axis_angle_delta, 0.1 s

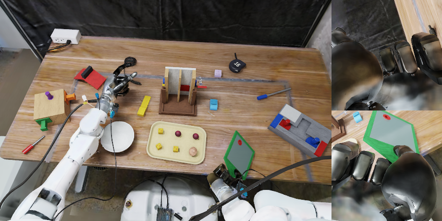R 291 -223 61, 67 -61 -43, -31 -75 58, 4, tips 9 -151 236, 7 -162 236, 13 -139 144, 30 -147 139, 45 -146 122. L 663 179 157, 47 -87 16, 80 34 -49, 95, tips -53 107 239, -57 218 239, -17 145 149, 0 151 138, 18 158 128. Camera 38 19 900, 52 2 -86, 4 -100 0

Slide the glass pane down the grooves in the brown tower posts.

right position: 1.8 0.3 1.9; rotation: 0.73 -0.05 -0.68 9.6; gripper: 0.0; thumb: 0.0 0.1 0.0; index: 0.0 0.0 0.0
